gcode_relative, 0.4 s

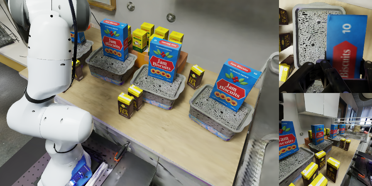R 539 482 297, -1 14 -99, 98 19 1, 46. Camera -161 -398 790, 59 34 -73, 52 -85 2

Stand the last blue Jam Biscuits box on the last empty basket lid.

G91 G1 X-0.1 Y-0.2 Z0.3 A0.0 B0.0 C0.0 S6.1
